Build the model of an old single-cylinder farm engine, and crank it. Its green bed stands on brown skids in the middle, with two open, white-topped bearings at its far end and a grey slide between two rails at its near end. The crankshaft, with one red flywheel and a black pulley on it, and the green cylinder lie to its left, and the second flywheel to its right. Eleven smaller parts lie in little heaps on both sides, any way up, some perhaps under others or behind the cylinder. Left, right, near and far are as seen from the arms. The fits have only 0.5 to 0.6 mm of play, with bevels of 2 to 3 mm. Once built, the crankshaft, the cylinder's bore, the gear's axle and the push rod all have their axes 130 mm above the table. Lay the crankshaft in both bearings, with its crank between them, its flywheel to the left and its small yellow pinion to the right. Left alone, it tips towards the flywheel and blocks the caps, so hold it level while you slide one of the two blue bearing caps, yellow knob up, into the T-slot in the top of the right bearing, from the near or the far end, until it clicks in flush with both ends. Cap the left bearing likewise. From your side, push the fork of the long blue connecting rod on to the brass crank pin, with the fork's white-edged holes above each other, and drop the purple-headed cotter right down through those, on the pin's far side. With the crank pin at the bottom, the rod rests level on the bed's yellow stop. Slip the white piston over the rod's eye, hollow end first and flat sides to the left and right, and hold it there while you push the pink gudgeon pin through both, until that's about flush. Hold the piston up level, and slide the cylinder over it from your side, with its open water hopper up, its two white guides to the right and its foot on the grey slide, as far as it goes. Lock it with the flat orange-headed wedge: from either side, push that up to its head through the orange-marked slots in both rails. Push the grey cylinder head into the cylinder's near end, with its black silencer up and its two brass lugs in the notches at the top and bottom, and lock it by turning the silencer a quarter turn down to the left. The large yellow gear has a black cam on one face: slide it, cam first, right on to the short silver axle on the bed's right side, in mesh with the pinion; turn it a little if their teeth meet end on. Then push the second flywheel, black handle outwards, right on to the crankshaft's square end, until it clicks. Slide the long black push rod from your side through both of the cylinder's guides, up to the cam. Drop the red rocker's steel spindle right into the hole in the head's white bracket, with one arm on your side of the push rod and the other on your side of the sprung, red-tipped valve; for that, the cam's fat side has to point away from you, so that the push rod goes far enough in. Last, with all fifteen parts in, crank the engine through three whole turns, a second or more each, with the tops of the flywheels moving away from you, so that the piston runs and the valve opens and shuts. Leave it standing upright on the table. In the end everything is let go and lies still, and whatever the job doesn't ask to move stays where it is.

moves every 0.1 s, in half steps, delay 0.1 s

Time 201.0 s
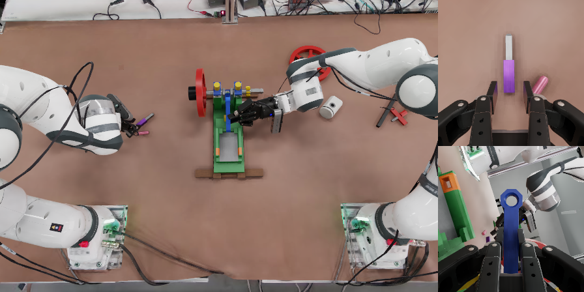C571 R502725355406493468496405530018e622634333 L406753362534588534567503426035e386598291

R499508520
R500506514
R500506510
R500504508
